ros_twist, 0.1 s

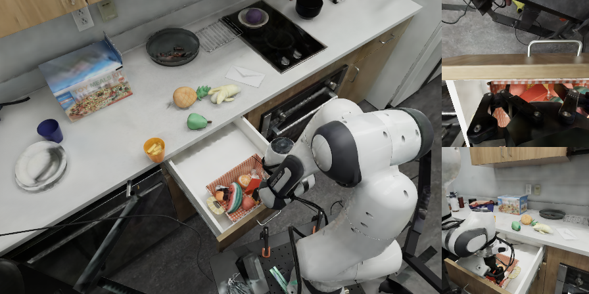R 343 14 110, 0 1 -100, -31 95 1, 88. Camera -86 351 1239, 51 -17 -84, -32 -95 0

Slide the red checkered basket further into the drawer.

twist: {linear: {x: 0.000, y: 0.000, z: 0.000}, angular: {x: 0.00, y: 0.00, z: 0.00}}
gripper: {position: 0.088}
